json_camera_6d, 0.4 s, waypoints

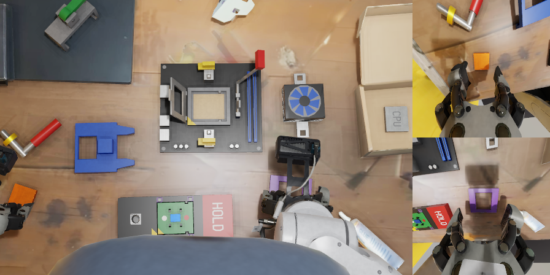R 151 106 980, 3 -15 99, 100 9 -1, 92. L -343 114 979, 9 -14 99, 95 30 -5, 55. Camera 1036, 0 -16 -99
{"right": {"position": [0.151, 0.106, 0.980], "rotation": [0.088, -0.984, -0.155, 0.996, 0.092, -0.015], "gripper": 0.092}, "left": {"position": [-0.343, 0.114, 0.979], "rotation": [0.294, -0.943, -0.158, 0.951, 0.304, -0.047], "gripper": 0.055}}

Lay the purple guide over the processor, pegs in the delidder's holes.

{"right": {"position": [0.152, 0.106, 0.991], "rotation": [0.091, -0.977, -0.190, 0.995, 0.096, -0.016], "gripper": 0.092}, "left": {"position": [-0.343, 0.114, 0.979], "rotation": [0.294, -0.943, -0.158, 0.951, 0.305, -0.047], "gripper": 0.056}}
